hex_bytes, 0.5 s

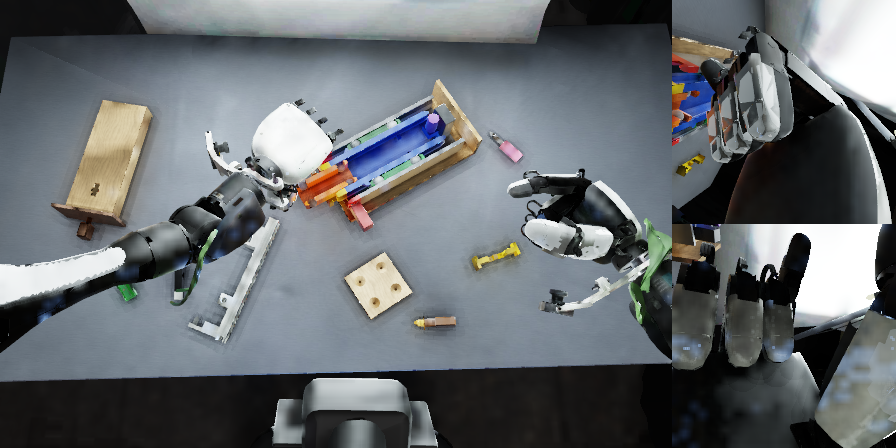R 222 654 219, -75 -59 31, 7 -54 -84, 51, tips 38 110 71, 40 35 79, 25 72 4, 39 72 -9, 55 69 -26. L -65 794 342, 43 90 -1, 62 -28 74, 67, tips 25 -116 73, 30 -26 75, 17 -69 6, 32 -69 -7, 46 -70 -20. Camera 867, -2 96 29, 100 2 0

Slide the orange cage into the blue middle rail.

8008008008008008006B68008008008008008008008008008008008008008008007A494A87D8008008003E0800800800800800800800800800800800800800800800
